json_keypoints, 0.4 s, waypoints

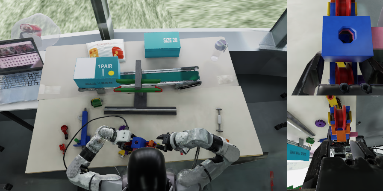R 181 -41 187, 13 64 -75, -96 27 6, 32. L 192 56 95, -19 -81 -56, -98 21 4, 50. Camera -30 8 1063, 45 0 -90, -3 -100 -2
{"right": {"points": [164.6, -118.6, 277.2, 205.6, -48.3, 185.3, 155.7, -34.3, 188.4]}, "left": {"points": [215.7, 153.0, 162.2, 158.2, 63.3, 96.7, 226.6, 48.6, 94.3]}}

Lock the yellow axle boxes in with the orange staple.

{"right": {"points": [169.8, -152.6, 286.2, 214.5, -87.8, 191.8, 170.7, -60.9, 204.4]}, "left": {"points": [218.4, 163.3, 167.9, 186.3, 65.5, 104.8, 213.6, 61.8, 102.8]}}
